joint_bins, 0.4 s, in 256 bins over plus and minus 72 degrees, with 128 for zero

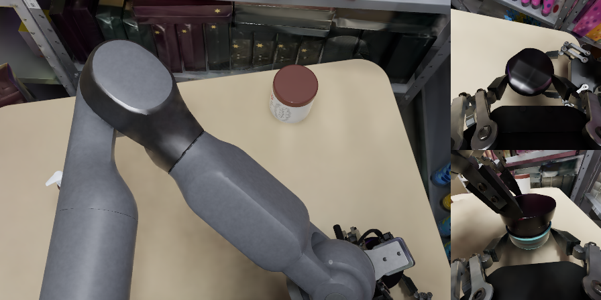R joints -132 62 38 124 14 16 -11, 232 -189 24, 82 43 -37, 47 -88 1, 88. L joints 152 85 -100 -123 -126 18 -60, 246 -173 72, 24 -42 -88, -87 -49 -1, 83. Camera 97 78 928, 36 5 -93, 14 -99 0

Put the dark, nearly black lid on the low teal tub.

128 128 128 128 128 128 128 227 132 128 129 129 132 129 128 197
